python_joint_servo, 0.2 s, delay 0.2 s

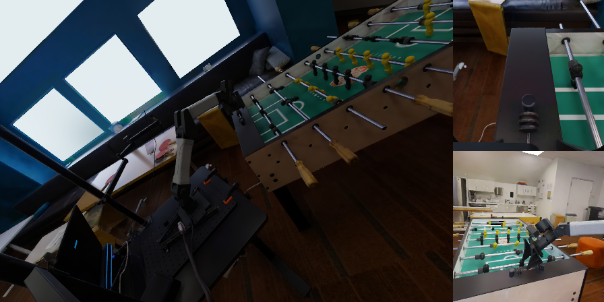R joints 14 142 128 -30 -35 -28, 578 227 170, 43 70 -56, 85 -53 -1, 67. Camera 87 -716 613, 24 82 -51, 68 -52 -52
arm.servo_j([0.242, 2.473, 2.233, -0.521, -0.619, -0.494])
arm.gripper.move(0.067)

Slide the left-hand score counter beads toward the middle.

arm.servo_j([0.288, 2.657, 2.460, -0.566, -0.579, -0.461])
arm.gripper.move(0.061)
